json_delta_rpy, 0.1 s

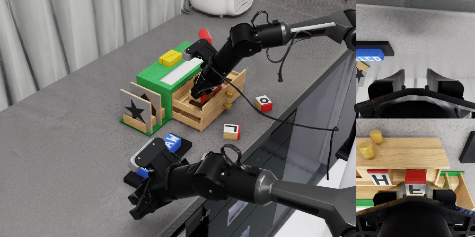R 391 -53 100, 51 3 -86, -6 100 0, 33. L 256 325 117, 74 6 -67, -8 100 0, 40. Camera -188 752 806, 49 -60 -63, -78 -63 0

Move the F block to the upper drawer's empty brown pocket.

{"right": {"position": {"x": 0.0, "y": 0.5, "z": -2.5}, "grip": 0.00}, "left": {"grip": 0.46}}
